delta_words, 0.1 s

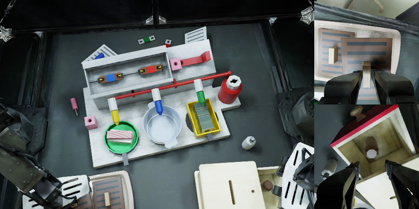R 283 676 97, 0 100 1, -44 1 -90, 36. L -237 723 64, 6 99 -12, -96 3 -29, 12. Camera 805, -2 91 42, 100 2 0

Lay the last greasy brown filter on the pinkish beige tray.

R right 0 tipaway 0 close 1 L left 6 down 11 near 6 cw 3 tipleft 1 close 12
